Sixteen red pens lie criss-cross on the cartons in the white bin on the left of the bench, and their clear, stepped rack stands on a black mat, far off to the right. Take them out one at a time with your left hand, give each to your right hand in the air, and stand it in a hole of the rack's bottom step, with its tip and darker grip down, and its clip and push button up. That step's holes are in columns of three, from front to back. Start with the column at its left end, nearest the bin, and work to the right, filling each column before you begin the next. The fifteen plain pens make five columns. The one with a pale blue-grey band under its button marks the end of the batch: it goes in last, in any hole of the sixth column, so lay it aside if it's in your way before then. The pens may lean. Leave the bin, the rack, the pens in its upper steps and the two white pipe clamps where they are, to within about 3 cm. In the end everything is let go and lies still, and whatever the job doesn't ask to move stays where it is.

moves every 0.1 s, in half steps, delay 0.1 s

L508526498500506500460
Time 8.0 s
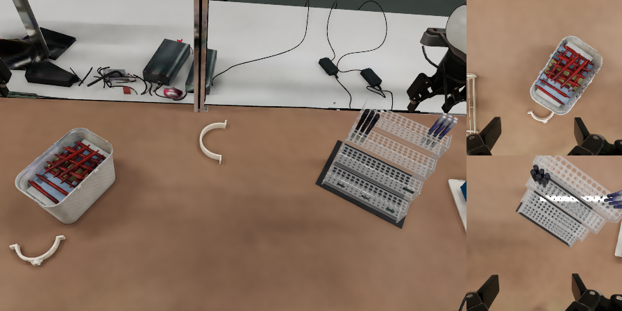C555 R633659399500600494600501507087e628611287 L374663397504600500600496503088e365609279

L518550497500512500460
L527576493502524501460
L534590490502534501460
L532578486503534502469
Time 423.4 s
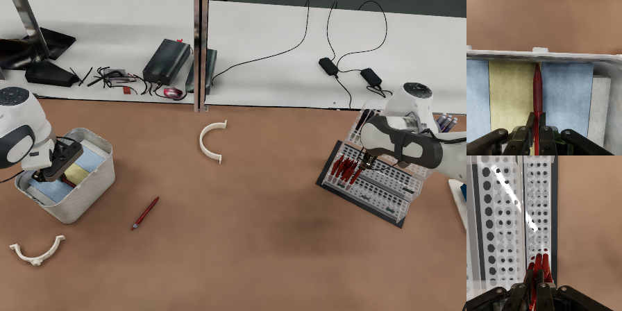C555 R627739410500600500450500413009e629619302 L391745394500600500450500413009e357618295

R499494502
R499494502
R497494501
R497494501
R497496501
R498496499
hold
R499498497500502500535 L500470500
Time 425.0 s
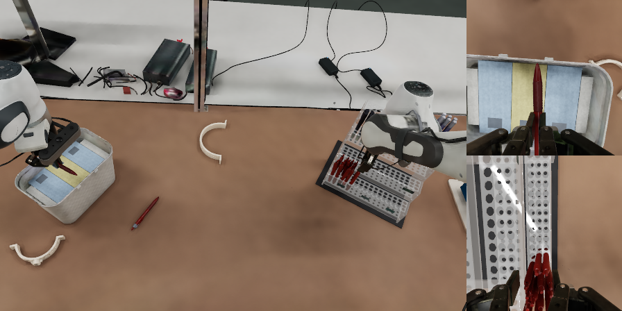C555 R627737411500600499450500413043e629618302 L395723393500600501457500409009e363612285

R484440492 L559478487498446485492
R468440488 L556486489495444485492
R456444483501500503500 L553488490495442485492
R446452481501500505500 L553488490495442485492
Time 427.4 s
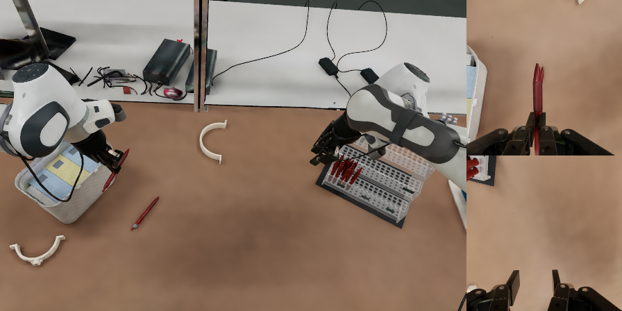C555 R574708396460591497478487403043e623610285 L440715384531595500591471469009e370611282

R443486470505492515500 L554506507483442482492
R443486470507492516500 L555506510483442482492
R443486470507492516500 L555506510481442481492
R443488470508492514500 L556506508481442481492
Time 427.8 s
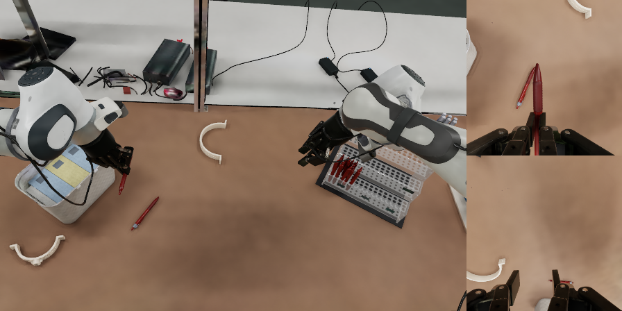C555 R563705393451587496484487402043e622610284 L447714383536593501593464497009e371611283

R445488471508492514500 L555506510478444482492
R445488471508494514500 L555506510478444482492
R445490474508494514500 L557504511478444482492
R447490475510494515500 L557504513478444482492
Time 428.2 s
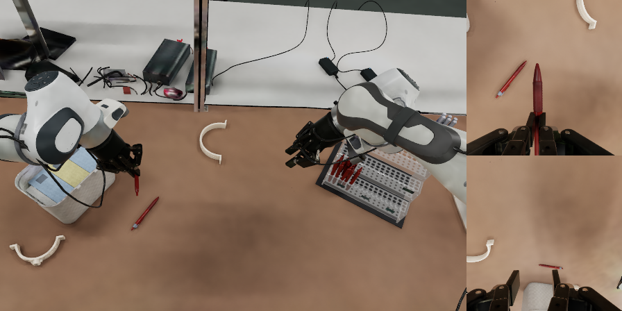C555 R554702390445583495490487401043e621610282 L453714382540592501589461522009e372612284

R448490478511496513500 L557502513476444481492
R448492478511496513500 L557502513476444481492
R448492478511496513500 L556502515474446482492
R445492479511496513500 L555502514474446482492
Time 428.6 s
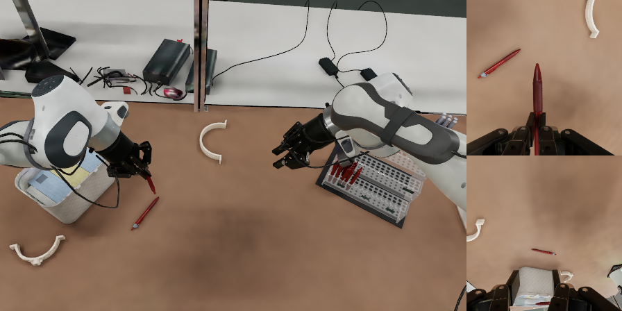C555 R543698386436577494497490401043e620609281 L462713380546589501576460552009e373612285

R447494480511498513500 L556502515474446482492
R447496480511498513500 L556504515474446482492
R447498480511498513500 L557504513471446482492
R447502480511498513500 L557504513471446482492
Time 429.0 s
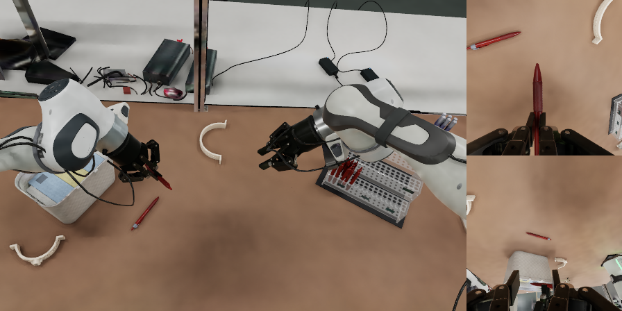C555 R532695383430571494502493400043e619609280 L469712379551586501558465573009e374613286

R446504481511498513500 L556504515471446482492
R445510483510500511500 L555504517471446482492
R444514485509500508500 L553504516468446483492
R443524489507502504500 L553504516468448483492
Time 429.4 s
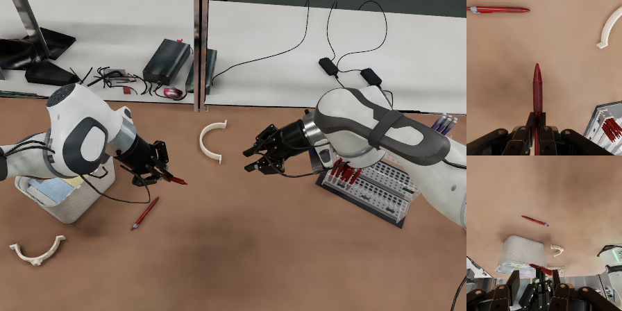C555 R522693380424565494506498400043e617609280 L476712378555583501536474590009e376614288

R441532493505502503500 L553504516468448483492
R447542499 L558504516466448482492
R450550505 L563504515466448482492
R462550512 L566506514472456485492
